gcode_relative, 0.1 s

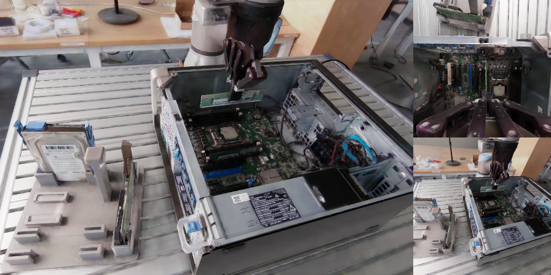R 398 -96 215, -1 0 -100, -100 0 1, 2. Camera 740 -303 492, -63 30 -72, 31 94 12

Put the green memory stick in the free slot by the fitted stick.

G91 G1 X-2.4 Y7.6 Z-28.2 A0.0 B0.0 C0.0 S0.0
